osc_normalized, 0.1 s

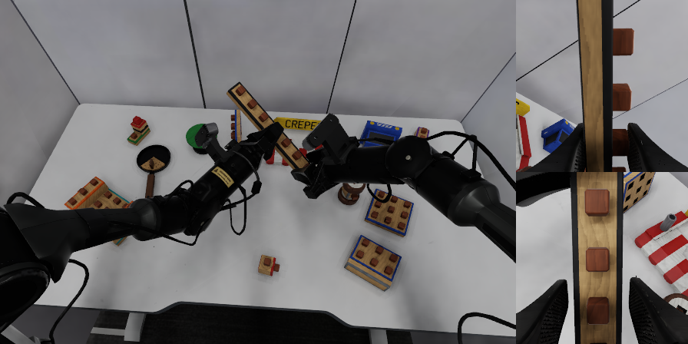R 369 -73 209, 43 58 -69, 81 -58 2, 42. L 413 -6 253, 81 -58 1, -31 -41 86, 27. Camera 20 -8 695, 56 4 -83, 7 -100 0

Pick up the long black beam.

[-0.017, -0.022, 0.032, 0.000, 0.000, 0.000, 0.14, -0.001, 0.012, 0.020, 0.000, 0.001, 0.012, 1.00]
